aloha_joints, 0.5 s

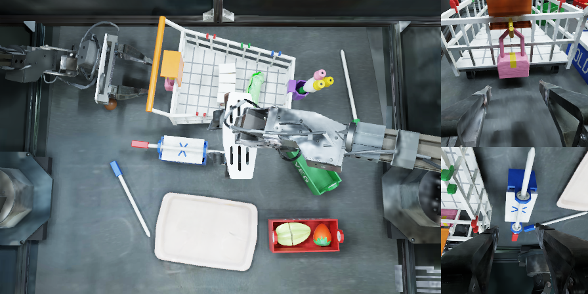R joints -15 10 9 4 47 164, 109 7 146, 5 40 -92, -100 2 -4, 41. L joints 71 31 38 -98 74 158, 269 153 53, -12 -97 -20, -99 12 0, 57. Camera 0 1 862, 14 -1 -99, 0 -100 1
[1.235, 0.541, 0.667, -1.711, 1.283, 2.766, 0.93, -0.267, 0.174, 0.149, 0.071, 0.822, 2.867, 0.67]

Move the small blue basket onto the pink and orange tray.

[1.235, 0.541, 0.667, -1.711, 1.283, 2.766, 0.93, -0.230, 0.232, 0.148, 0.038, 0.816, 3.011, 0.68]
